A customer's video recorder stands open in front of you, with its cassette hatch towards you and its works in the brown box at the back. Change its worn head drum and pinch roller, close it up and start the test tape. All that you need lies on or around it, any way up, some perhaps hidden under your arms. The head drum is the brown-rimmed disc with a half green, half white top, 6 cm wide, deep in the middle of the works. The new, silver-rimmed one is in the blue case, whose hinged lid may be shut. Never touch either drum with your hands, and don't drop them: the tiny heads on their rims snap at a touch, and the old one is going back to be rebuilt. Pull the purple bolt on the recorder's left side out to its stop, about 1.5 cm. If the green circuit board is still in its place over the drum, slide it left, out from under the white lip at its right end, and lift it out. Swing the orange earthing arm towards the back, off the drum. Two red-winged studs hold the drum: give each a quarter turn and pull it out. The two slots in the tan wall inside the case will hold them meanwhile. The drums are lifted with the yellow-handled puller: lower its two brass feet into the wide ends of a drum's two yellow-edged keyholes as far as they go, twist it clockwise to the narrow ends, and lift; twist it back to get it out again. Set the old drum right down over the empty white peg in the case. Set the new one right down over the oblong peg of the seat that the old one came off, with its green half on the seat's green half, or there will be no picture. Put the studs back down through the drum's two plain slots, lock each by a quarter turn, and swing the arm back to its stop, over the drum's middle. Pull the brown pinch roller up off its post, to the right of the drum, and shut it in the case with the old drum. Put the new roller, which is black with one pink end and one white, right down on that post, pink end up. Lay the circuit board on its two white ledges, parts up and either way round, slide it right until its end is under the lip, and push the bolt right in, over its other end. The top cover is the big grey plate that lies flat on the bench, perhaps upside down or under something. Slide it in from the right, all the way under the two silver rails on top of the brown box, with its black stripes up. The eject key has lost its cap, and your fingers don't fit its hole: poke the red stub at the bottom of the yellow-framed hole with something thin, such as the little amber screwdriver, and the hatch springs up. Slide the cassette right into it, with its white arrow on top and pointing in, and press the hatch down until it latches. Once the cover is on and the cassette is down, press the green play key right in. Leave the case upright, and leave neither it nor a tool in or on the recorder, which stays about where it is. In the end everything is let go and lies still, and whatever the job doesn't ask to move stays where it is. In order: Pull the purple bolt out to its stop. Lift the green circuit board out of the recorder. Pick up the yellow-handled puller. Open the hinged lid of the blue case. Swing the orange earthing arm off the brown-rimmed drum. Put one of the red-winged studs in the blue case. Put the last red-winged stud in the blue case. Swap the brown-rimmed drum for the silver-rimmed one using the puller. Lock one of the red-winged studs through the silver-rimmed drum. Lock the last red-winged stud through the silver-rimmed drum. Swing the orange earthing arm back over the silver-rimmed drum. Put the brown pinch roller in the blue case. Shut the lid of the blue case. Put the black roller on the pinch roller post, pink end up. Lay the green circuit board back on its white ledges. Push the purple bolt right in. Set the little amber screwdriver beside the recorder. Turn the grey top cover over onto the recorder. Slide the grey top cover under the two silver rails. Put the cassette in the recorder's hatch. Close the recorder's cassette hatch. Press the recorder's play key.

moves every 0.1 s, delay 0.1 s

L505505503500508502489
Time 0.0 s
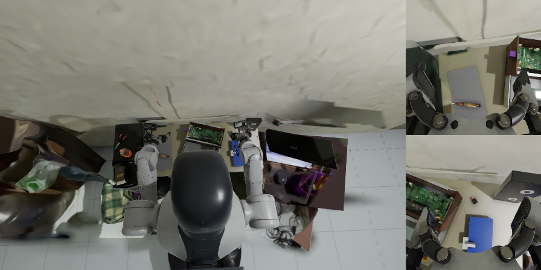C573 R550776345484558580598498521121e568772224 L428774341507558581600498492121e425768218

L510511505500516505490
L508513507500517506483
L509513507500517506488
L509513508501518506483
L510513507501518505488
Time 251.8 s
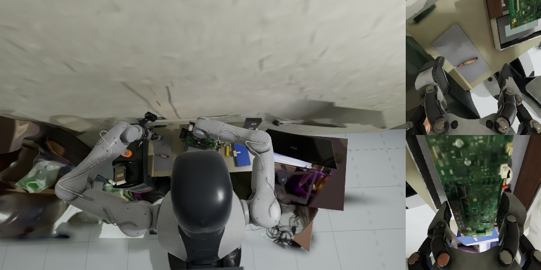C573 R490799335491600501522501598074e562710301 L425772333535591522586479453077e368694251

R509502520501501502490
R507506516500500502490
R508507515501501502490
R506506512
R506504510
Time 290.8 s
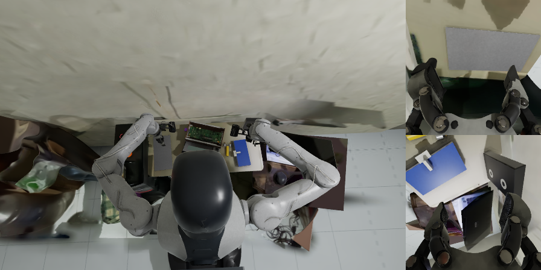C573 R566775336498597526523475594084e619700263 L427807338514599494524491403096e386719273

L494518506
L498516503499499500500
L499517503
L499517501
L499514501e507499506
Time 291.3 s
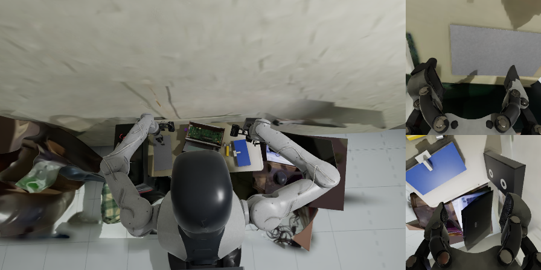C573 R566775336498597526523475594084e619700263 L424816341514599493525490404096e392723276

L500512500e506497506
L498508502
L500506502
L501506501
L501508500
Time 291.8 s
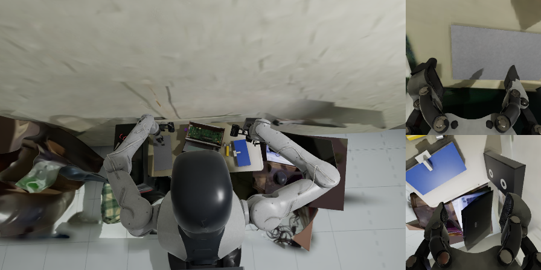C573 R566775336498597526523475594084e619700263 L423821342514599493526490404096e394723278

L500509500499499500500
L501505499e504496505
L502502499e501494504
hold
L503499501
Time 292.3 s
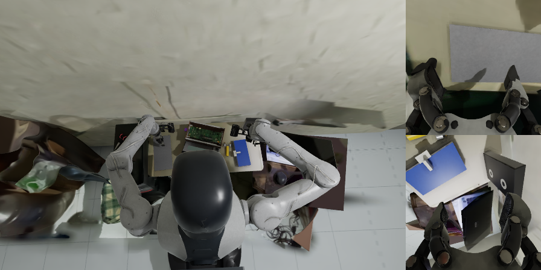C573 R566775336498597526523475594084e619700263 L422824341513599492527489404096e396723279

L502499501
L502499501
L502500500
hold
hold
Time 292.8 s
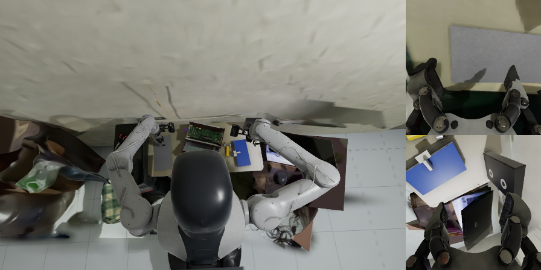C573 R566775336498597526523475594084e619700263 L423824342514599492527489404096e397723279

hold
L500509499
L500516499
L499518497500501501500
L498514497
L499511497
L498510498
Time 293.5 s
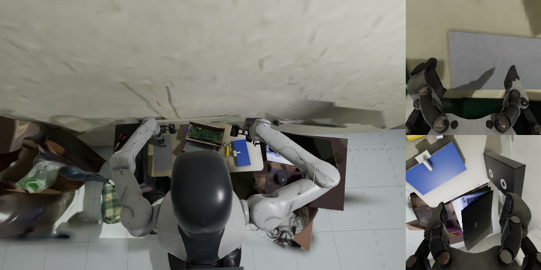C573 R566775336498597526523475594084e619700263 L423829342514599493525490404096e399726280

L499509498e507498505
L499509498e506497505
L496506500
L497505501
L499505500
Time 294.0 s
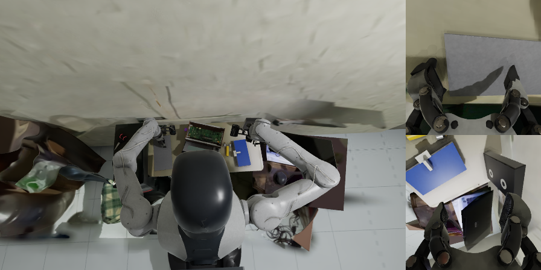C573 R566775336498597526523475594084e619700263 L423833341513599493526490404096e402726281

L499505499
L499503498
L499501499
L499501499
L499501499
L499501499
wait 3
L499501496
L500500492
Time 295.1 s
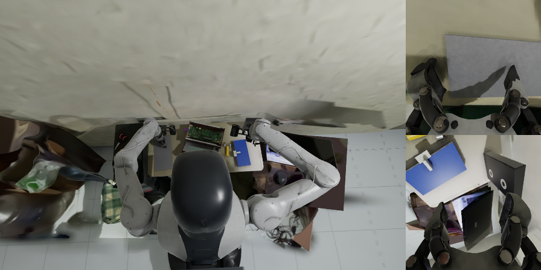C573 R566775336498597526523475594084e619700263 L423834341513599493526490404096e402727281

L500500490
L501500490
L502500486
L502500481
L503500478e484491493
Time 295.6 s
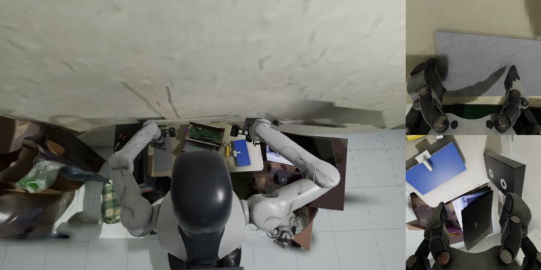C573 R566775336498597526523475594084e619700263 L423834337513599494526491404097e397725279

L503501477e486491494
L502501476
L502501475
L502501474
L503502474
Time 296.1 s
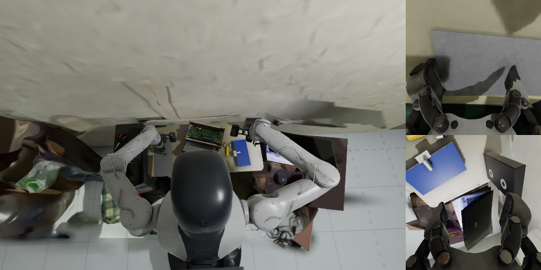C573 R566775336498597526523475594084e619700263 L424833327513599494526491404098e389722274

L502502483
L502502485
L502502483
L502502483
L501502488
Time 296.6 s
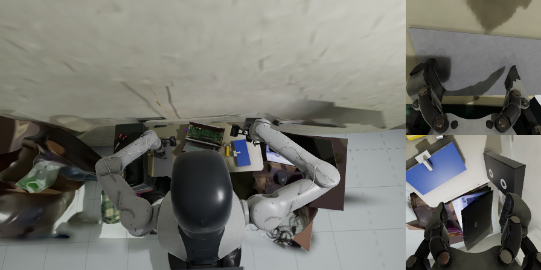C573 R566775336498597526523475594084e619700263 L425833320513599494526491404098e385721271

L500502489
L500502488
L501501488
L501501488
L501502489
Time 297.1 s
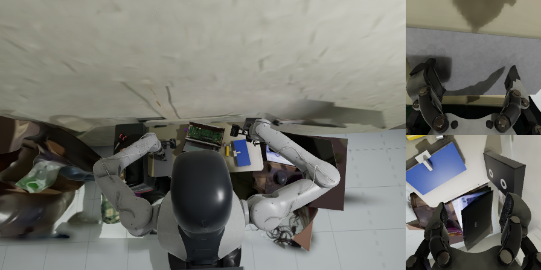C573 R566775336498597526523475594084e619700263 L425833317513599494526491404097e383720269

L500502491
L500501493
L500501494
L500502496
L500502496
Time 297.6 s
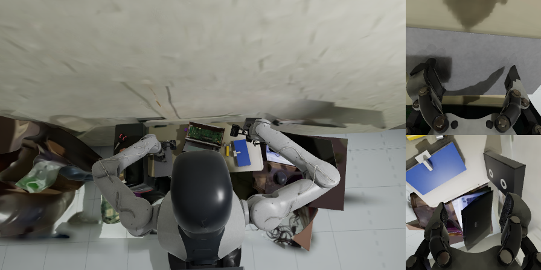C573 R566775336498597526523475594084e619700263 L425833315513599494526490404097e383720269

L500502496
L500502496
L500501497
L500501497
L500501497
L500501497
L500502497
L500502497
L500501497
L499496504
L498491512
L498492523
L499494530
L500496526
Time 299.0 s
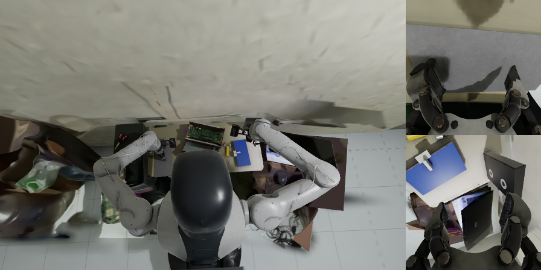C573 R566775336498597526523475594084e619700263 L424832319513599492525489404097e384720271

L500498522
L500500519
L500500517
L500499514501499500500
L501499510
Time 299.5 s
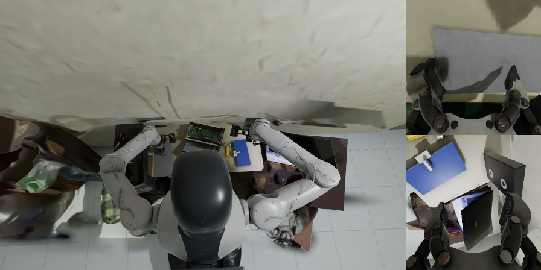C573 R566775336498597526523475594084e619700263 L423833327513599492526489404097e389721275

L502501506
L502504503
L502504502
L501504502
L501504503
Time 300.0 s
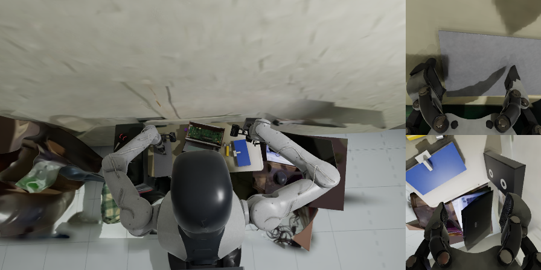C573 R566775336498597526523475594084e619700263 L423834328513599493526489404097e391723276

L501504501
L501503499
L500500500
L500500500
L500495499
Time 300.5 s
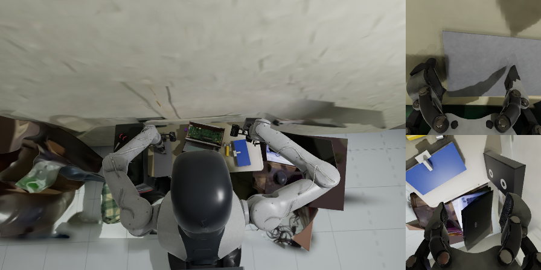C573 R566775336498597526523475594084e619700263 L423834329513599493526490404097e391723276

L500495500
L500496502
L501497503
L501497503
L502498501
L503499498
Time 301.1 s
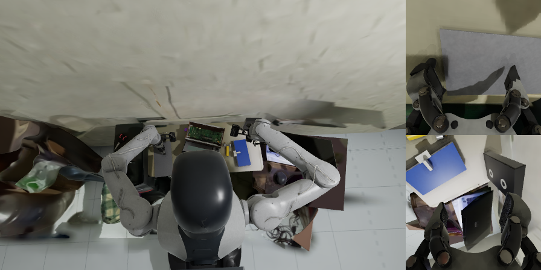C573 R566775336498597526523475594084e619700263 L423834328513599493526490404097e391722275

L504500494
L503501491
L502501487
L502501485
L502501483
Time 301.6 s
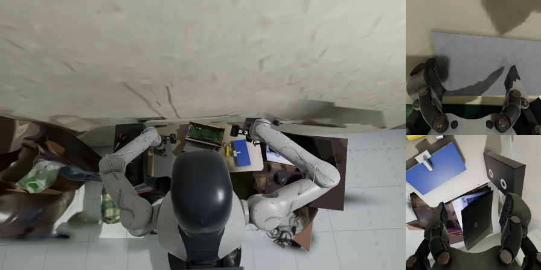C573 R566775336498597526523475594084e619700263 L425833325513599494527490404097e388721274

L502501483
L502501484
L501501487
L501501489
L500501493
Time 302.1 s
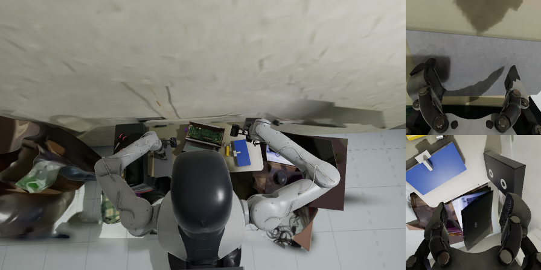C573 R566775336498597526523475594084e619700263 L426833318513599493526490404097e385720271

L500501494
L500501493
L501501491
L501501491
L500501494
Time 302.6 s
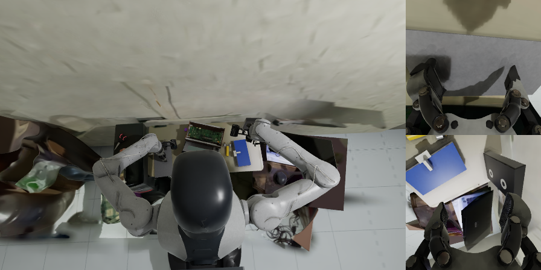C573 R566775336498597526523475594084e619700263 L426833315513599493526490404097e383720269

L500501497
L500501498
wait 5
L498495504
L496489509499502500500
L492489521499504501500
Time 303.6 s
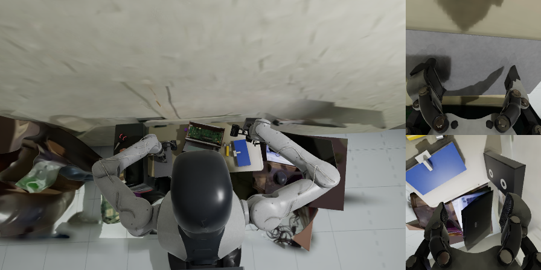C573 R566775336498597526523475594084e619700263 L426833314513599492525489404097e383720269

L490493529500505502500
L494496524500504501500
L496497520500504501500
L496497519500504501500
L497497518500503501500
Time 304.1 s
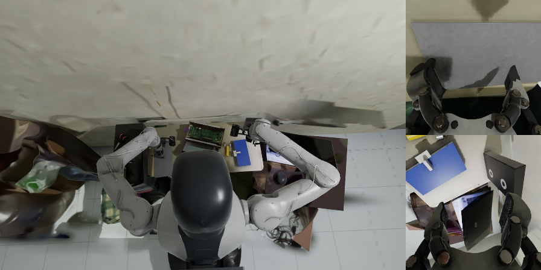C573 R566775336498597526523475594084e619700263 L422831322510599488517486402097e387720274

L496498514
L497498512501502501500
L498497510
L500500509500501500500e508495509
L500503507e509496509
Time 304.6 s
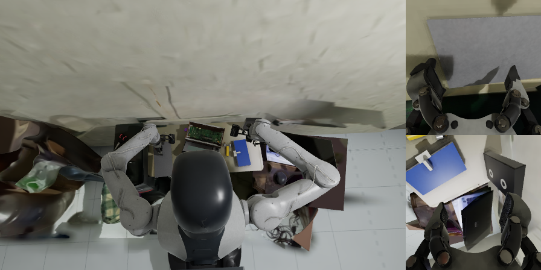C573 R566775336498597526523475594084e619700263 L420831326508599487514486402097e391720277

L499504506
L500501505
L501499503
L501499502
L501499502
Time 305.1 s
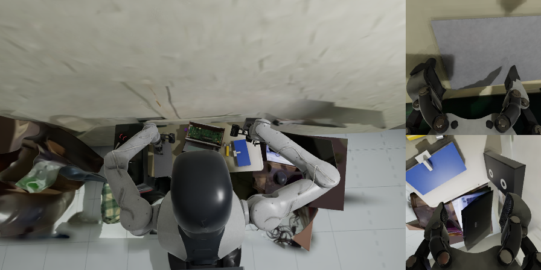C573 R566775336498597526523475594084e619700263 L420833328507599487514486402097e393720279

L501499502
L501499502
L501499502
L501499502
hold
L500500501
L500502500
L500503499
L501504498
L501503496
L501502494e499493502
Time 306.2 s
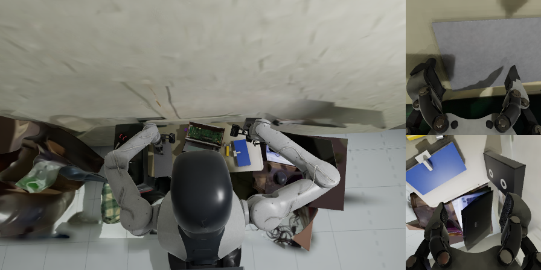C573 R566775336498597526523475594084e619700263 L420833328508599487514486402097e394720279

L500501491e498491502
L499499492
L500500495
hold
hold
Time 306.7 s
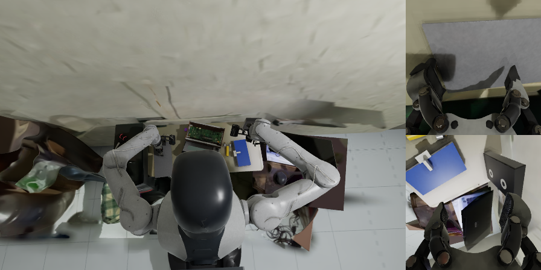C573 R566775336498597526523475594084e619700263 L420834325508599487513486402097e393718279

hold
L500500494
L501501490
L502501485
L502501480
L502501479
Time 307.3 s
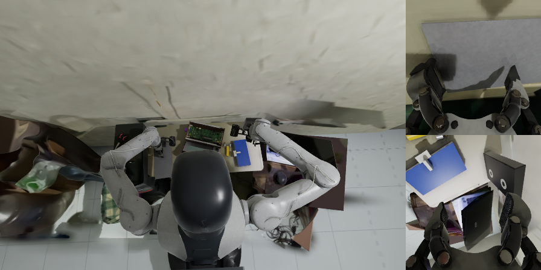C573 R566775336498597526523475594084e619700263 L421833322507599488514487402097e390717278

L502501482
L502501485
L501501490
L500502491
L500502491
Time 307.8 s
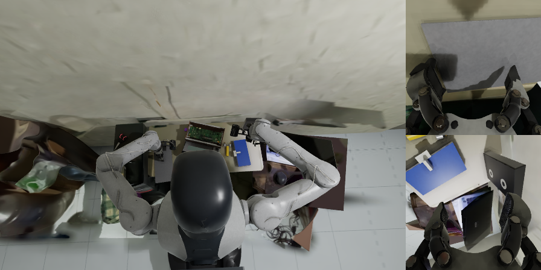C573 R566775336498597526523475594084e619700263 L422833316508599488514487402097e387716275

L500501489
L500502489
L500502489e498496500
L500502491e499496501
L500501493
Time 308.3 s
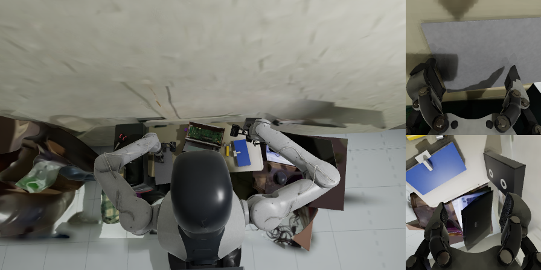C573 R566775336498597526523475594084e619700263 L422833313508599488514487402097e386715274

L500501496
L500501496
L500501497
L500502497
L500501497
L500501498
L500501498
L499501498
L500501498
L500501498
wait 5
L500485498502501500495
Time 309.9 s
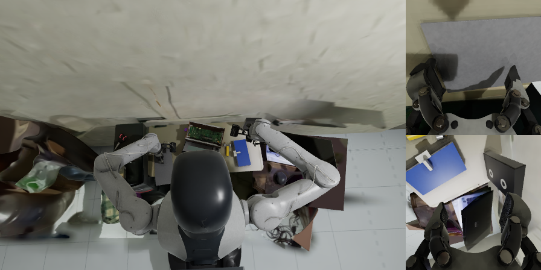C573 R566775336498597526523475594084e619700263 L422833312508599487514487402097e385713273

L500468497504502500495
L501456495510502500482
L503453489514502499484
L505468479516503499482
L504482477519503500490
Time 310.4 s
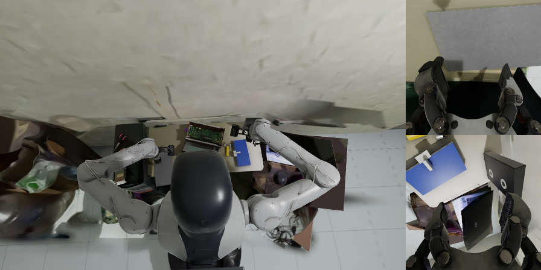C573 R566775336498597526523475594084e619700263 L422818306506600502510501401077e374705262

L504492471518504500489e479501456
L505497470517504499493e484504458
L505499470517503499491
L504499470517503499494
L504500468516503500491
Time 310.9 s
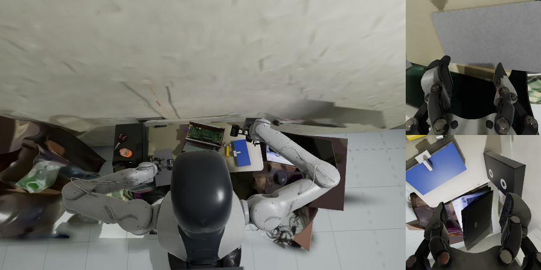C573 R566775336498597526523475594084e619700263 L423814294507593536504536407061e365705243

L504500468516503500493
L504501468516503500490
L502502467516503500493
L502502467516504500491
L502503467516504501494
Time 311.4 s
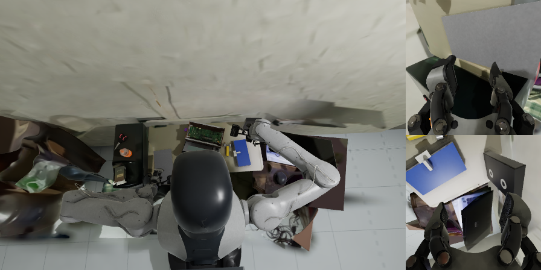C573 R566775336498597526523475594084e619700263 L425813280510576564499565424047e364708235

L502507468516504501493
L504511468516504500500
L503522472514504500492e515545497
L504529476512503500494e516545487
L501524484510501501500
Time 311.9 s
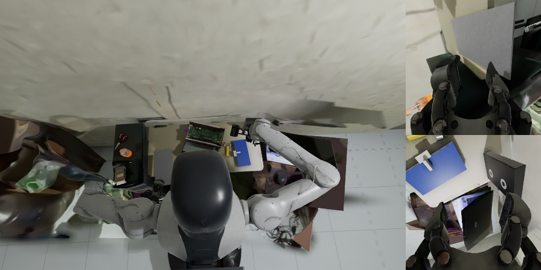C573 R566775336498597526523475594084e619700263 L426818265514554583494584447036e369725236

L502521490506501500500
L502519497504501500500
L501516500504501500500e506514484
L501513501504501500500e504509480
L497511500
